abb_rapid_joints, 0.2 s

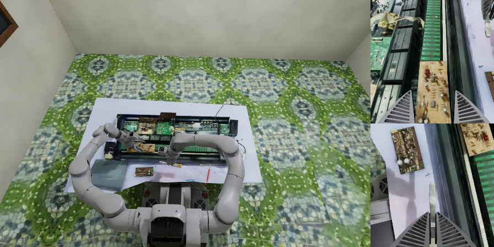R joints 26 -22 -106 -102 92 -63 1, 424 53 96, 4 20 -98, 98 -19 0, 9. L joints -3 63 92 -71 -31 -3 -65, 556 253 85, 7 -54 -84, -100 -3 -7, 70. Camera -102 -48 1416, 55 -1 -84, 2 -100 2
T_ROB_R: MoveAbsJ [25.7,-21.8,-106.1,-101.9,91.9,-63.3,0.5], vmax, fine, tool0;
T_ROB_R: g_MoveTo 8.8;
T_ROB_L: MoveAbsJ [-2.9,62.8,91.8,-71.4,-31.3,-3.2,-65.3], vmax, fine, tool0;
T_ROB_L: g_MoveTo 69.5;

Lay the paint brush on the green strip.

T_ROB_R: MoveAbsJ [29.6,-28.5,-110.8,-103.4,77.3,-59.0,15.5], vmax, fine, tool0;
T_ROB_R: g_MoveTo 2.2;
T_ROB_L: MoveAbsJ [-6.3,66.1,91.0,-76.0,-31.7,0.0,-68.0], vmax, fine, tool0;
T_ROB_L: g_MoveTo 76.4;
